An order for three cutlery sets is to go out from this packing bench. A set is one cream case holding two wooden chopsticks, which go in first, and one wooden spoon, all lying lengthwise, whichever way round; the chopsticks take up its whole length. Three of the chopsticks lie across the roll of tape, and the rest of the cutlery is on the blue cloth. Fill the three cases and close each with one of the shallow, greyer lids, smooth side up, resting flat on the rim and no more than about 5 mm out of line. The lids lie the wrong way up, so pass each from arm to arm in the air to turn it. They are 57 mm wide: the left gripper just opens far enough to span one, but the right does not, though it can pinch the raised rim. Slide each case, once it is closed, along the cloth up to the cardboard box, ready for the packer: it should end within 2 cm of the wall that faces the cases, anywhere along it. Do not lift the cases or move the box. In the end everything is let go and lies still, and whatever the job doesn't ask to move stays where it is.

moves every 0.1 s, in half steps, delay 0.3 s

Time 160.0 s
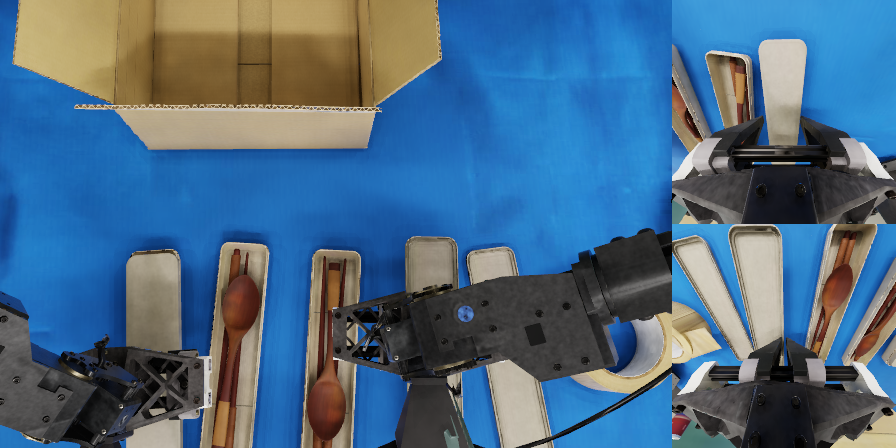C578 R522659256501600497400501503002 L452665241500600502400500491060

R496484500
R496484500
R496484500
R496488500
R498494500
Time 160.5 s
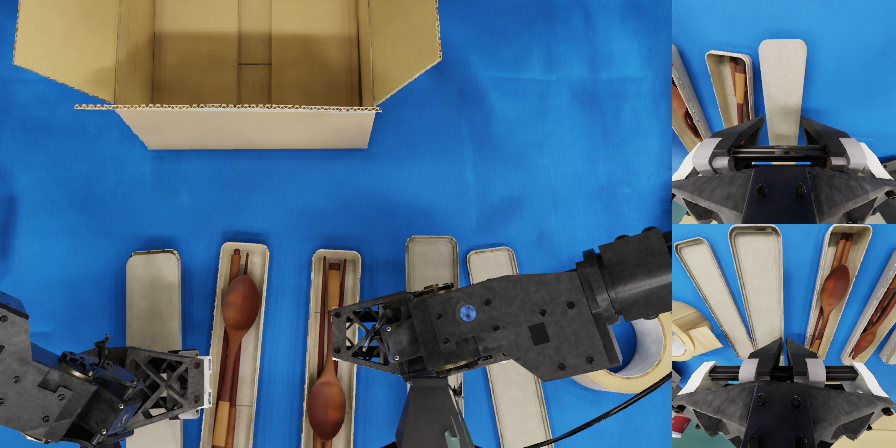C578 R522658255500600497400500503002 L452665241500600502400500491060

hold
hold
hold
hold
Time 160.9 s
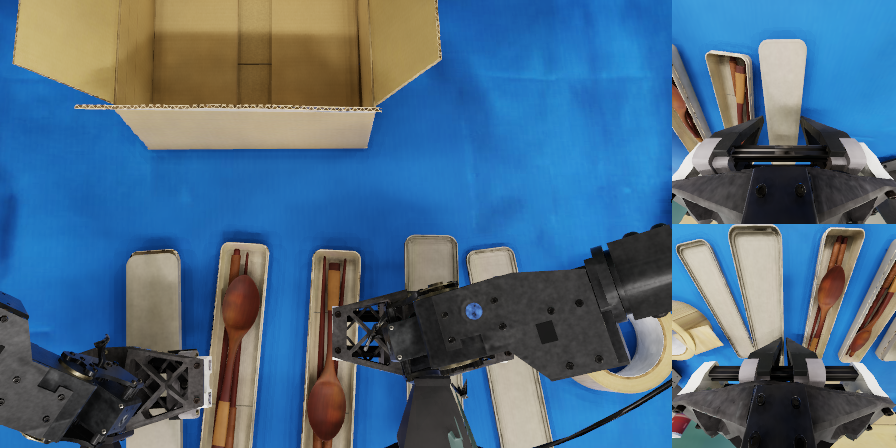C578 R522657255499600497400499503002 L452665241500600502400500491060

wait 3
L500500500500500500485
L500504500500500500485
L500504500500500500491
L500504500500500500491
L500502500500500500491
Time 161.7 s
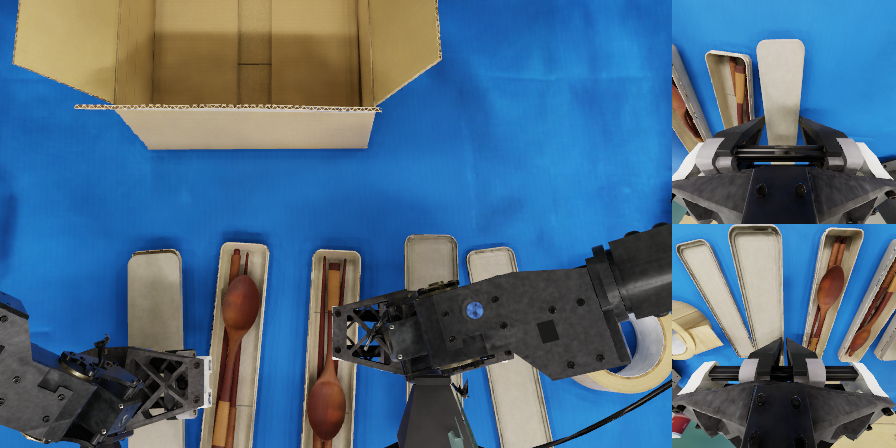C578 R522657255499600497400499503002 L452665241500600502400500491055

L500506500
L500506498
L499506508
L500504518
L500502536
L498500552
L493502560
L493502562
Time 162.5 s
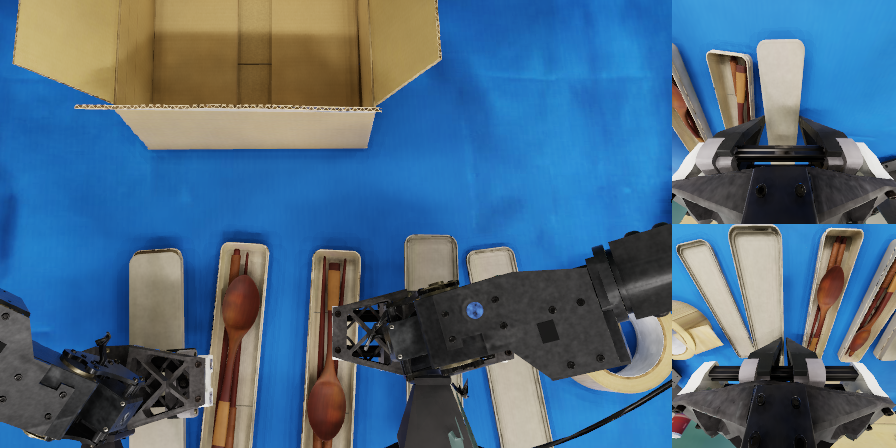C578 R522657255499600497400499503002 L453665243500600501400500492055

L491504559
L491506559
L491508557
L492506555
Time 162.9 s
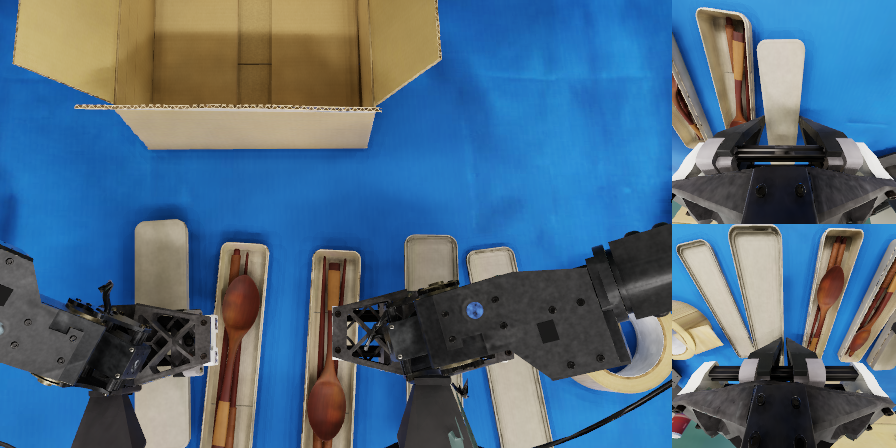C578 R522657255499600497400499503002 L453665253500600502400500491055

L489506541
L488506535
L488504533
L488504531
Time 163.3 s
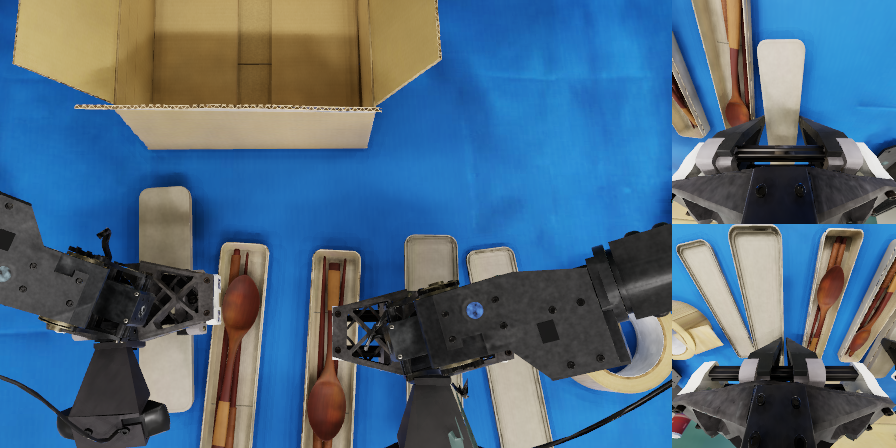C578 R522657255499600497400499503002 L454665261501600501400501491055

L489508527
L489510523
L487512523
L487510525
